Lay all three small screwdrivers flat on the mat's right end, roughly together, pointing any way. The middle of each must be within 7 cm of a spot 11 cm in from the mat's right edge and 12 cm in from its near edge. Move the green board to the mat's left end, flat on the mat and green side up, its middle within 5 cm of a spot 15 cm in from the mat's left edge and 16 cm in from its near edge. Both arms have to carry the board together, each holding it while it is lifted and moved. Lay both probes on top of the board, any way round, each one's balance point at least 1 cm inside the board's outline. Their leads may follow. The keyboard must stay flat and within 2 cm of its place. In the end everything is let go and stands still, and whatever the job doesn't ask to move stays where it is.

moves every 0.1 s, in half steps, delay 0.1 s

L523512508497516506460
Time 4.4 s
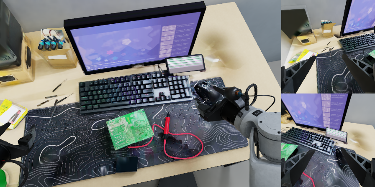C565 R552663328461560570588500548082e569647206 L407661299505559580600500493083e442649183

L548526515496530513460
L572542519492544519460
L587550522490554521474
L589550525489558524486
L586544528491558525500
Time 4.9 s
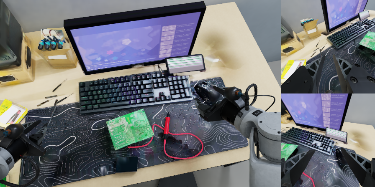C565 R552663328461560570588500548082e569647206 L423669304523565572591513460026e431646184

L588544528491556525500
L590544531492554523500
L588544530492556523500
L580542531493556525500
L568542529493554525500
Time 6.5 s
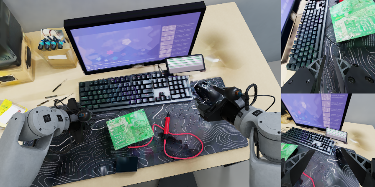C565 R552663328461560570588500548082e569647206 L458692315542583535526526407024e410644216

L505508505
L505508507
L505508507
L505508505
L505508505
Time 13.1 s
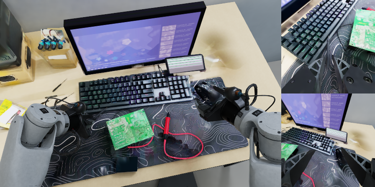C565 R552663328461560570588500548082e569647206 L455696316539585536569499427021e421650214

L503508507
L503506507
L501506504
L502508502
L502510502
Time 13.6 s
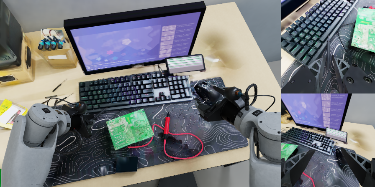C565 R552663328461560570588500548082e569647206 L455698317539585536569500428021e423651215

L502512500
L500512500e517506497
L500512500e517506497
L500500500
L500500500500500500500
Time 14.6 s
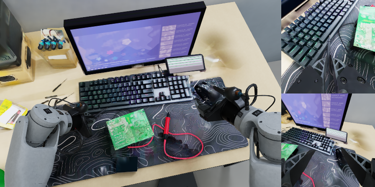C565 R552663328461560570588500548082e569647206 L456699318539584537568500427008e425651215

L500500500500500500493
L500500500500500500493
L500500500500500500493
L500484500
L500468500
L500456502
L497454504
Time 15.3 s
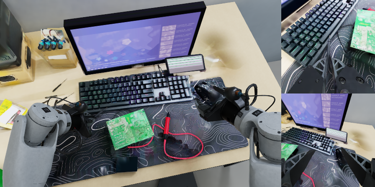C565 R552663328461560570588500548082e569647206 L456695317539585536569499428008e424651215

L499472504
L499486506
L500494502
L500496502
L500496502
L500496502
L500496502
hold
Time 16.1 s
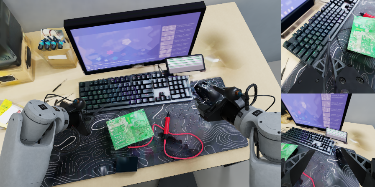C565 R552663328461560570588500548082e569647206 L455692318539584537569500427008e421650217

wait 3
L520488493497510506493
L539476487494522511493
L568472484494528513493
L585478479496528513493
L594480477494532513493
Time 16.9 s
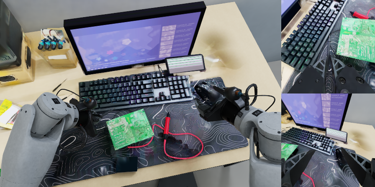C565 R552663328461560570588500548082e569647206 L466688314538589527557500418008e418648223

L588480477493534515493e484472578
L563484489496528513493e494476568
L544492492496522509493
L525506498497510504493
L512516500
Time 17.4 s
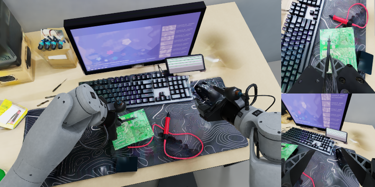C565 R552663328461560570588500548082e569647206 L483686309533593513536501407008e417644237

L504514499500500500517
L505506497500500500517
L502502498500500500513e493496503
hold
hold
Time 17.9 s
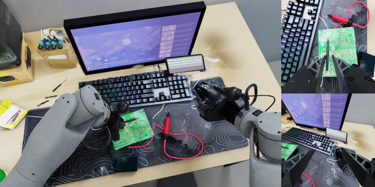C565 R552663328461560570588500548082e569647206 L484687309533594513535501406023e417644237

hold
hold
hold
hold
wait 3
R478514486500480502462 L494480499501500496519
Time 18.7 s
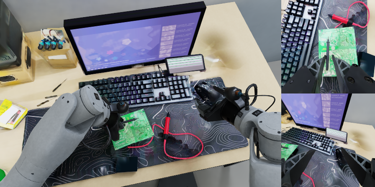C565 R552663328461560570588500548082e571646207 L484687309533594513536501407023e417644235

R454526473502460502462 L488462498501500492519
R446542462500446502475 L462468495511500476511
R437546456499440504493 L445486488518500457500
R439546458499440504500 L429512475513494450500
R438542460499438504500 L428522472513494450500e486500379
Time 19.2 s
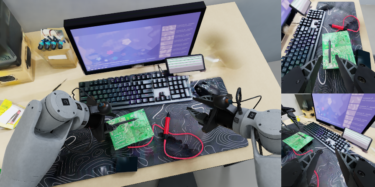C565 R538670320434557549560501580044e580643210 L477680308554581521533503406042e415646224

R438540460501438504500 L437542478513496452500e488492408
R434540459501440504500 L441558479513496454500
R434542459499440504500e548482584 L470556486503496472500
R438540462501438504500e547478598 L491548494498496491500
R448546464500438502500 L506522501
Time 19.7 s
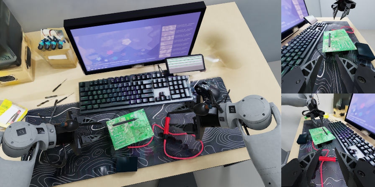C565 R520681308415553501502500600044e590641228 L466689305578554530536501407042e415646206

R447548466499440504500 L502510500e487492502
R461542483502464502500 Le482490501
R470536495500488500500e507488538 L496504497
R487520496e519482520
R501510494
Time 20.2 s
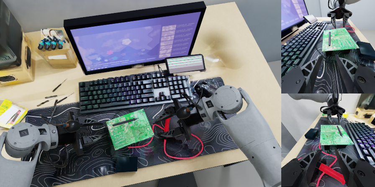C565 R512690303417552478474500597044e591641244 L466690305578554530536501407042e414646207

hold
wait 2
R485510493 L515512505
R472520487 L529522509
R463524481e501498506 L538522513
R462522483e504494509 L538522515
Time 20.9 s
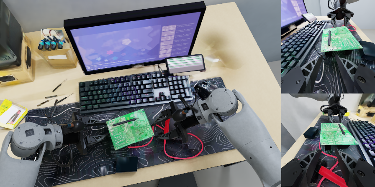C565 R507694301417552479475500597044e591641244 L470694306578555530536501407042e416647208

R470520486 L532518514
R471518491 L528516511
R483510495500500502460 L517508507500500500460
R492502497500500502460 L508502503500500500460
R500500500500500500470e505494505 L500500502500498500471
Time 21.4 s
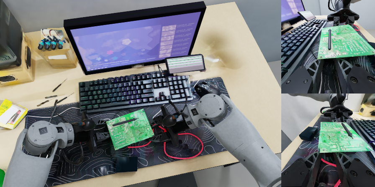C565 R502697299417551478474500597024e590641245 L476697308578554530535500406025e419649211

R500500498500500500477e505494505 L500500502500498500476
R500500498500500500477 L499500504500498500476
R498500500500500500477 L499500504500498500476
R498488500 L500486502
R498476498 L500474502
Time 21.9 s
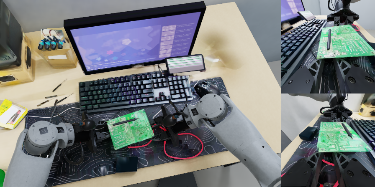C565 R502697299417552478474500597024e591640246 L476697308578555530536500407025e419649210

R498460500 L500458502
R498454498 L498452502
R498454500e525476509 L498452502
R498458498e526474511 L500456502
R498476498 L500474502
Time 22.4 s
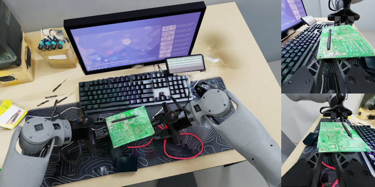C565 R502687299417552478475500597024e594637246 L476687308578555530536500407025e418648210

R498492500 L498490502
L498496502
L498496502
L498496502
L498496502
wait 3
R479498492500504500490 L482498501500506500490
R457498488500510500490 L462496499500510500490
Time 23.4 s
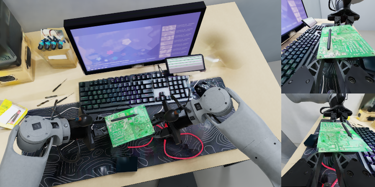C565 R500685299417552479475500597024e595637246 L475686308579554529535500406025e415647211

R428498481500516500490 L433498498500516500490
R411498475500522500490 L419498497500522500490
R399496473500524500490 L409496497498524502490e440458548
R399494473500524502490 L409496497498524502490e440452550
R397498473502520502490 L405500495500520502490
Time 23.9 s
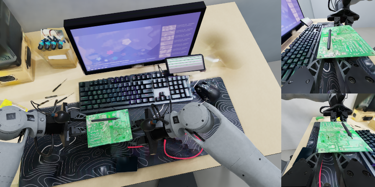C565 R478685294415552495494500600024e588643240 L455685307583554514516501401025e406640220

R399500473500516500490 L408504493498516500490
R399502475500514500490 L408506491498514500490
R398502479502514502490e423538476 L405506495500514500490e440422548
R404508478500514502490e423532474 L412512494498512502490
R413516478498512502490 L420522493495512503490
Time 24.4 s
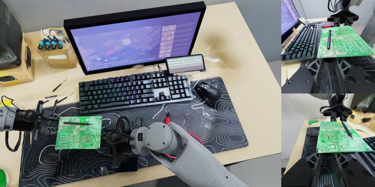C565 R456686289415552506507500600023e574651235 L434686305584553504503502400025e397629230

R437530486500506502490 L442534495497508504490
R457536492 L456538496
R474536495 L474538497
R484532497 L482536497
R492524499 L492528501
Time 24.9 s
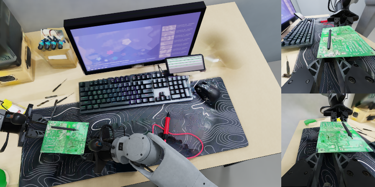C565 R443695286415552509511500599023e564655232 L423695304584554499499501400025e394619242

R496518499 L496524501
R496510499500500500520 L496514499498498502517
R496504497500500500520 L496506499498498502517
R500504498500500500516 L499504496498500500514
L499504494
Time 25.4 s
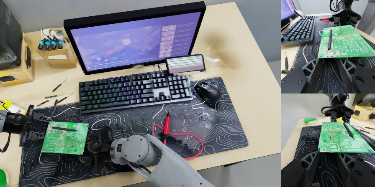C565 R443697286415551509511500599040e563655232 L422697305584554501500501400039e396619245

L499506492
R502504502 L499506492
L499506494
L499504496
hold
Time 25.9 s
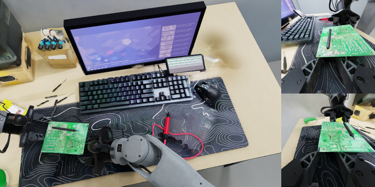C565 R443697286415551509511500599041e563655232 L422698304584554499499500400040e396619246

hold
hold
hold
R523488498499500492500 L476488500501500508500
R546478494499500486500 L453476500501500516500
R572456495500500480500 L431456512502494525485
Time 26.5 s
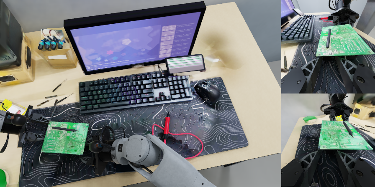C565 R447696286418556509511500599041e567653232 L418696304581559499499500400040e393616244

R587444492498500477500 L425446521499490526485
R586422499500500488500 L451444548498470522491
R579412502 L482448574497450518500
R570418505 L500464587495446515500
R560426505 L501476604496444513500
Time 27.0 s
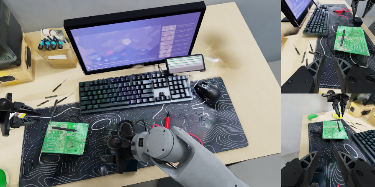C565 R468678285424564508511501599041e580648233 L408685319565573520533497406026e386607238

R544448504 L508494609496446513500
R530464503 L512504610496446513500
R514484499e504498491 L515520596498448512500
R504494499e496502491 L514532580498452510500
L514542543497472506500
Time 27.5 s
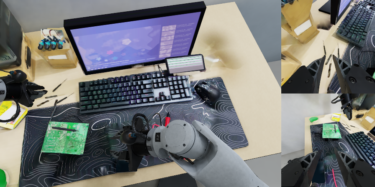C565 R475671286424564509512500599041e586645232 L408688345538581544575501434026e388607241

L520538524498490502500
L506522511
L501508504
hold
hold
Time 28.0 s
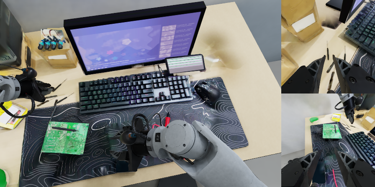C565 R475671286424564509511500599041e586645232 L410693348536582545578500437026e391611244

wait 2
Re502500500
R497498504502500502500e502498500
R495496507504502503500e504498501
R492496511505504505500e506496501
R486494510507504507500e508496501
R486494512509506508500e508494501
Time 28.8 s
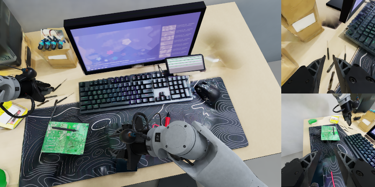C565 R473669288422561514515497599041e587644232 L410693348536582545578500437026e391611244

R485494514509508508500e510494502
R485492514508510510500e512492502
R485488517508512514500e512492502
R486486520506516513500e512492500
R492488521506518513500e512490502
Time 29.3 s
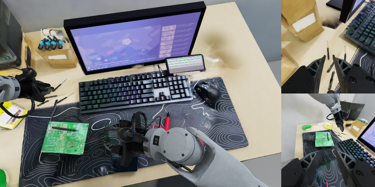C565 R469665294419551528527491596041e589643232 L410693348535582545578500437026e391611244

R494486521505520515500e514488503
R500490524503524515500e514488503
R505494525500526512500e514490503
R516498525498528512500e514488503
R524500527498530512500e516486503
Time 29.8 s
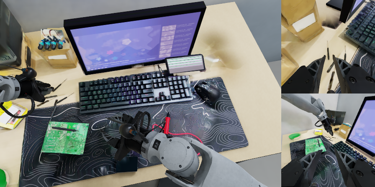C565 R471661302422539549550493586041e593640233 L410693348535582545578500437026e391611244

R532510526494532511500e516486503
R540516526492534509500e514488503
R551526522489536506500e514488503
R558534517487538504500e514486503
R563540512486538501500e514488503
